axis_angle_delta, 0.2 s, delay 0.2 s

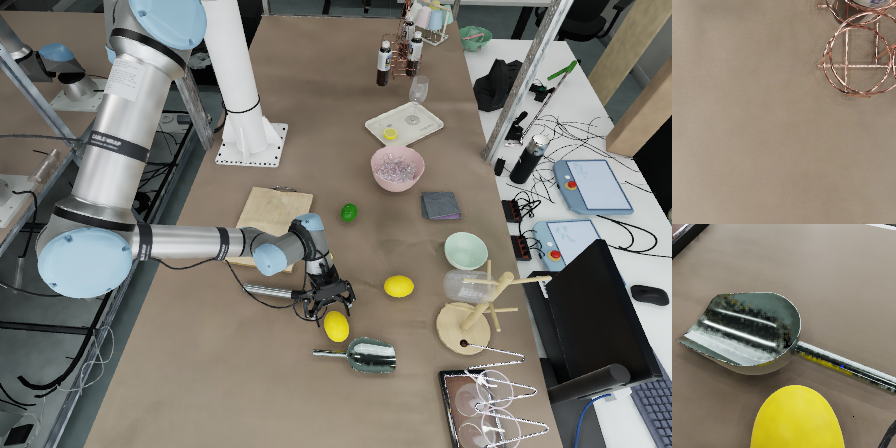R 400 -776 52, 23 -53 -81, -91 -41 1, 88. L 449 804 212, -7 3 -100, 12 -99 -4, 88. Camera 442 -1123 1026, -5 58 -82, 100 7 -1

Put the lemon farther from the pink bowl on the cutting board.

right position: 0.6 -1.1 -1.6; rotation: 0.06 -1.00 -0.02 0.4; gripper: 4.7
